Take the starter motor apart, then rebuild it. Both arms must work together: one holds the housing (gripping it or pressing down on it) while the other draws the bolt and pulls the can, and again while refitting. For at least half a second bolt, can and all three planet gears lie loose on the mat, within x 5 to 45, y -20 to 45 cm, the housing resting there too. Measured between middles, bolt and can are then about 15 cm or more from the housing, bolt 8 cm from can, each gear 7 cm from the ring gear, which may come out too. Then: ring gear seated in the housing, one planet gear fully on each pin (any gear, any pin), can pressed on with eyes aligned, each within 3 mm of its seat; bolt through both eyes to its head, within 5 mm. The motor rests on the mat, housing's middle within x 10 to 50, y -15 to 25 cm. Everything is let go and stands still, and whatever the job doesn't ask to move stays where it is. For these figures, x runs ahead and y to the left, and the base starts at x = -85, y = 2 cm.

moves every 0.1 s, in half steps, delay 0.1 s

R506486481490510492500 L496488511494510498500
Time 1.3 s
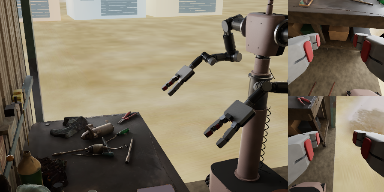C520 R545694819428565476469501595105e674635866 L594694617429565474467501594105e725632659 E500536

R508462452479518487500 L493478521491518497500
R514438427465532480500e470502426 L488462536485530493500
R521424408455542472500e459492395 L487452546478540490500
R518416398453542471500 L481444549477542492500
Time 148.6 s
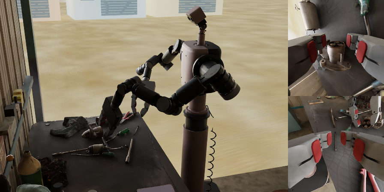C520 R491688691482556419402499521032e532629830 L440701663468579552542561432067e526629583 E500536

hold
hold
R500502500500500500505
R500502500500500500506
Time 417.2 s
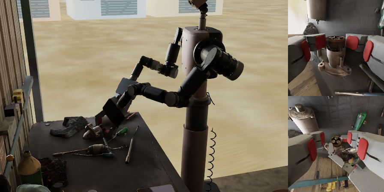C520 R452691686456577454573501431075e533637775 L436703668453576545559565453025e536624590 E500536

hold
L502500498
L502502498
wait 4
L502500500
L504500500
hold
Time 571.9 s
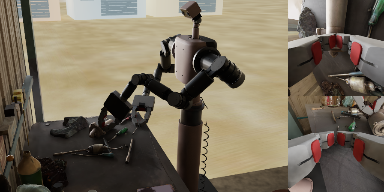C520 R491706689483538409402500519012e534650836 L438697659450582528572558461011e540629601 E500536

hold
hold
hold
hold
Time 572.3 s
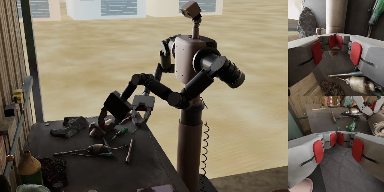C520 R491705689483537409402500519012e534650836 L438697659450582528572558461011e540629601 E500536

hold
hold
hold
hold
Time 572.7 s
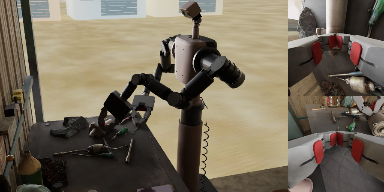C520 R491705689483537409402500519012e534650836 L438697659450582528572558461011e540629601 E500536

R499500502500500500506
R499500502500500500506
R500500500500500500507
R500498500500500500507
R499498502500500500506
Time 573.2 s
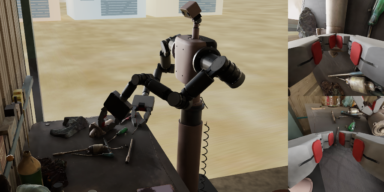C520 R490706689483538409402500519021e534650836 L438697659450582528572558461011e540629601 E500536

R499500502500500500507
R501496504
R500490506
R502492509
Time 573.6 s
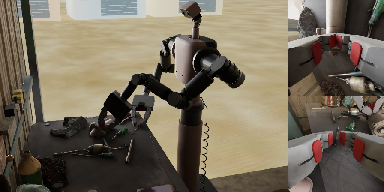C520 R490705690483538409402499518025e534650836 L438697659450582528572558461011e540629601 E500536

R503496511
R505498514
R505500514500500500505
R504500509
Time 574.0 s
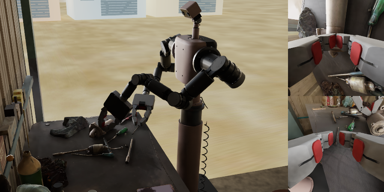C520 R491704692483538409402500518026e535649838 L438697659450582528572558461011e540629601 E500536

R501500504
hold
hold
hold
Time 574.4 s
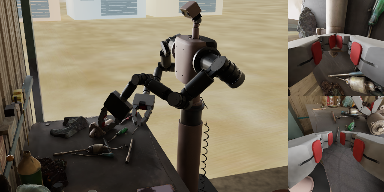C520 R492704693483538409402500518027e535648839 L438697659450582528572558461011e540629601 E500536

hold
hold
hold
hold
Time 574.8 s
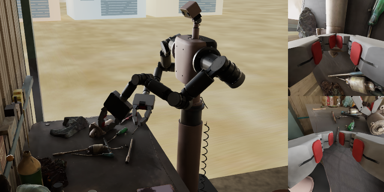C520 R492704693483538409402500518024e535648839 L438697659450582528572558461011e540629601 E500536

hold
hold
hold
hold
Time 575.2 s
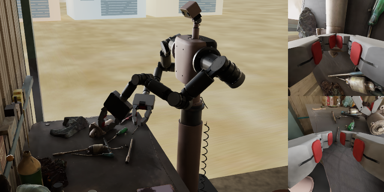C520 R492704693483538409402500518027e535648839 L438697659450582528572558461011e540629601 E500536

hold
hold
R500500500500502500505
hold
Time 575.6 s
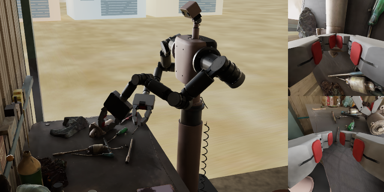C520 R492704693483538409402500518028e535648839 L438697659450582528572558461011e540629601 E500536

hold
hold
hold
hold
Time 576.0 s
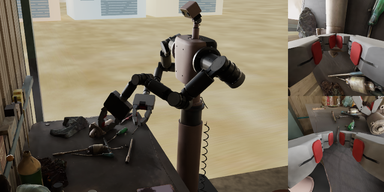C520 R492705693483538409402500519023e536648839 L438697659450582528572558461011e540629601 E500536

hold
R499500502500500500505
R499500502502500501505
hold
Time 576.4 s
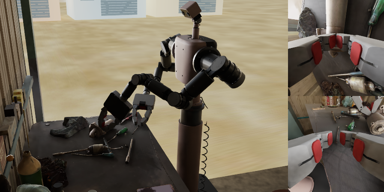C520 R492705693482538409402500519029e536648839 L438697659450582528572558461011e540629601 E500536

hold
hold
hold
hold
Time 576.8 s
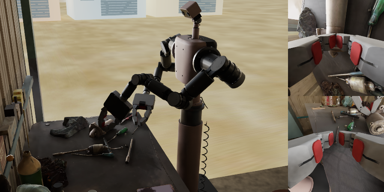C520 R491704693482538409402499519022e536648839 L438697659450582528572558461011e540629601 E500536

R500498500500500500505
hold
hold
hold
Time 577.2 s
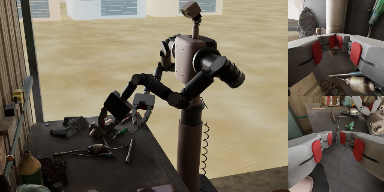C520 R491704693482538409402499519029e535648839 L438697659450582528572558461011e540629601 E500536

hold
hold
hold
hold
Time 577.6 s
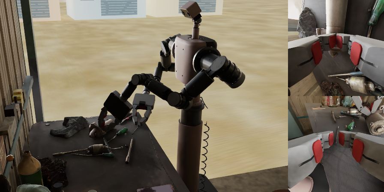C520 R491704693482538409402499519022e535648839 L438697659450582528572558461011e540629601 E500536

R499500502500500500505
hold
hold
hold
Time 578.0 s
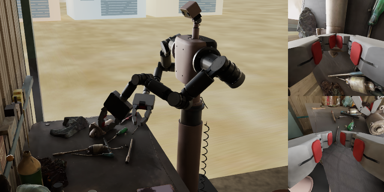C520 R491704693482538409402499519029e535648839 L438697659450582528572558461011e540629601 E500536

hold
hold
hold
hold
